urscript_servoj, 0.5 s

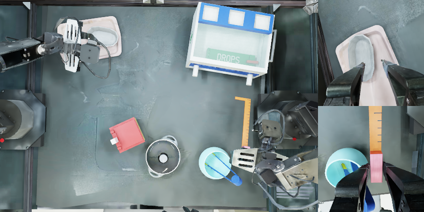R joints 33 -23 44 -4 71 135, -109 -288 129, 9 -1 -100, -16 -99 0, 18. L joints 46 -5 47 -29 17 86, 246 194 77, 26 -48 -83, -91 16 -38, 26. Camera 1 -1 861, 6 -3 -100, 0 -100 3
servoj([0.5793, -0.4003, 0.7705, -0.0730, 1.2437, 2.3589]) # right
rq_move(176) # right
servoj([0.7994, -0.0861, 0.8235, -0.5071, 0.2989, 1.5048]) # left
rq_move(140) # left

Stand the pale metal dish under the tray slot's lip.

rq_move(255) # right
servoj([0.8096, -0.0561, 0.8402, -0.5219, 0.2679, 1.5538]) # left
rq_move(146) # left
